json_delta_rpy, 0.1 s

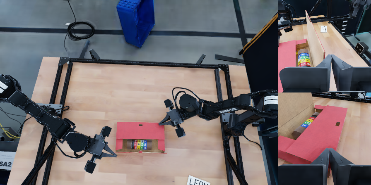R -2 -98 67, -31 83 -46, 93 36 1, 0. L -169 106 161, -28 -87 -41, -95 30 1, 0. Camera -224 7 992, 38 1 -92, 5 -100 1

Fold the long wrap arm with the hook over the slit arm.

{"left": {"position": {"x": 15.5, "y": -0.1, "z": 1.0}, "rotation": {"roll": -0.1, "pitch": -0.2, "yaw": 0.7}}}
